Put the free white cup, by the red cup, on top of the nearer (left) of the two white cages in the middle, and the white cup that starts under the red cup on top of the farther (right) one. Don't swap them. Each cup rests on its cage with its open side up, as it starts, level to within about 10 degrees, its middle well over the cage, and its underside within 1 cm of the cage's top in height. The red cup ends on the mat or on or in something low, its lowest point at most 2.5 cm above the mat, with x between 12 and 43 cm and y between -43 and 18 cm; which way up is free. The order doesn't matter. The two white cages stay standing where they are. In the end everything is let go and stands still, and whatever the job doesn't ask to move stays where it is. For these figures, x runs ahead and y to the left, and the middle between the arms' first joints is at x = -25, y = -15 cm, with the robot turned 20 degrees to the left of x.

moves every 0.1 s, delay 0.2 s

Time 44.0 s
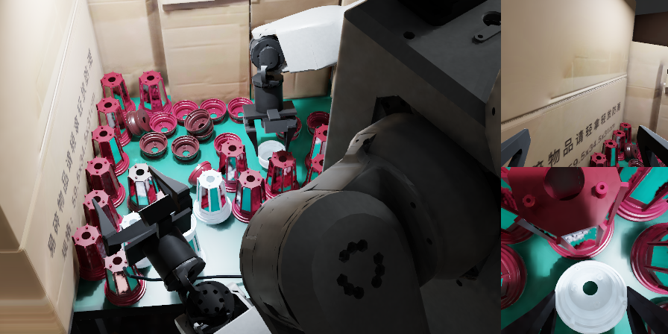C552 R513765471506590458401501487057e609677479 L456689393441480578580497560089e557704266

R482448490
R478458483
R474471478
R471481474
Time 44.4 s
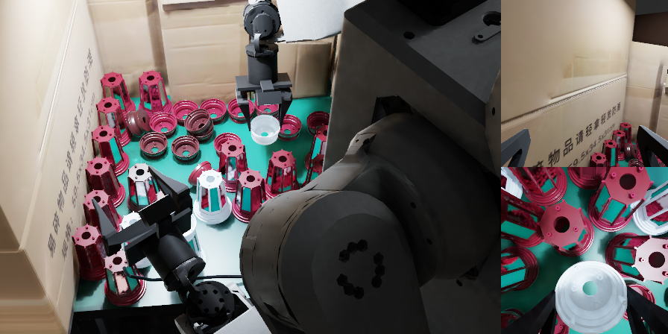C552 R508745469505591459401500489057e610670483 L456689393441480578580497560089e557704266

R476488478
R477492478
R475496477
R473499475
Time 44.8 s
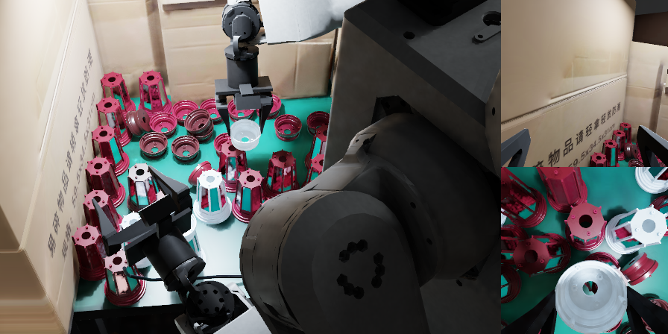C552 R498740459504591459401499488057e602670483 L456689393441480578580497560089e557704266

R480497483
R483497485
R484498488
R483499488
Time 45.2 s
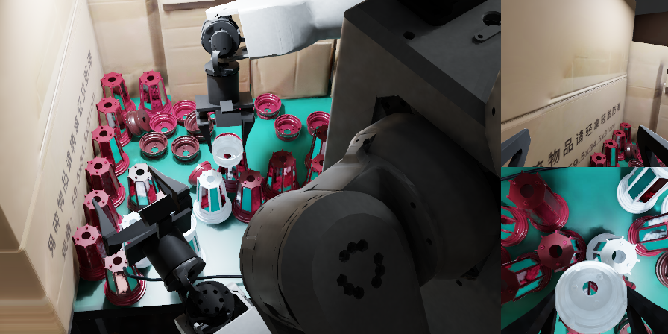C552 R491741450505591458401499488057e594673481 L456689393441480578580497560089e557704266

R484498487
R487497490e487497500
R492496496e491494502
R494498499
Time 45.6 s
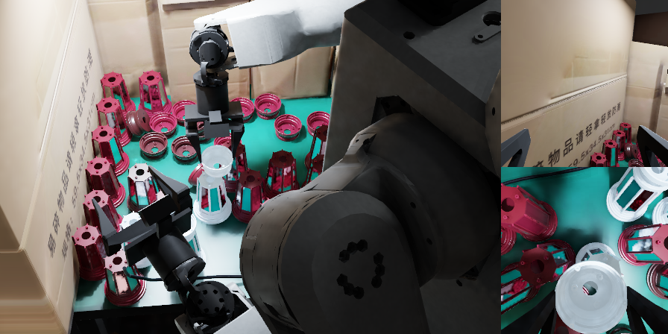C552 R486742445505591458401500488057e590674480 L456689393441480578580497560089e557704266

R492497502
R492498501
R493499498
R493500498
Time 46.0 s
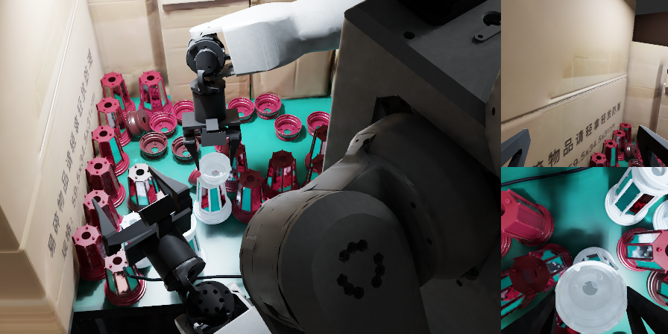C552 R485744443505591458401500488057e588674479 L456689393441480578580497560089e557704266

R494500500
R496499500
R497496501
R497495502
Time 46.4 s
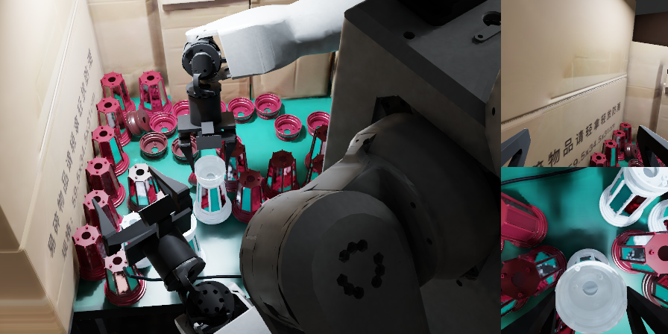C552 R483745442505591459401500488057e586675479 L456689393441480578580497560089e557704266

R497495503
R497495502
R497495502
R498496502
R499497501
R499498501
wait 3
R500500500500500500517
R500500500500500500517
R500500500500500500512
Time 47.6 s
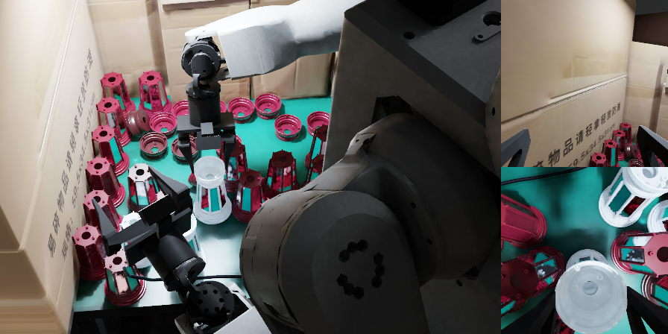C552 R483745442505591458401500488057e586675478 L456689393441480578580497560089e557704266

hold
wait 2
R500491501
R500481501
R499469504
